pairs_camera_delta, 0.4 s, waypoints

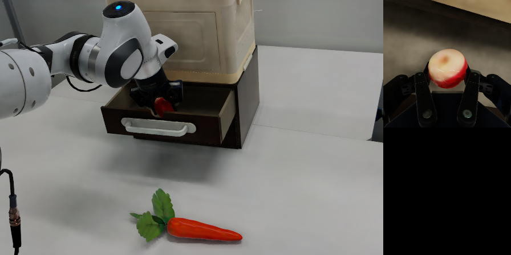R -71 -50 1168, 23 57 79, 97 -11 -21, 54. Camera 751, -12 -83 -55

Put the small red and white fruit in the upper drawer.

position x=+9 y=+4 z=+5 rotation rx=+0.7 ry=+1.9 rz=-0.4 grip=+24
